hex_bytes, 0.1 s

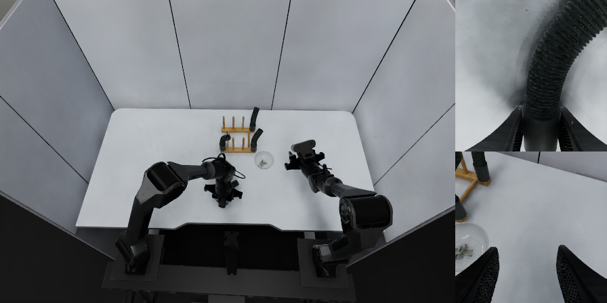R 248 911 567, -18 53 83, 96 -10 27, 46. L -35 1043 428, -3 99 -11, 97 0 -23, 28. Camera 1059, -2 85 53, 100 2 0

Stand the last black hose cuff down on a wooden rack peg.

80C84A7657C283181C8AC8028037CB8547F98AAD05
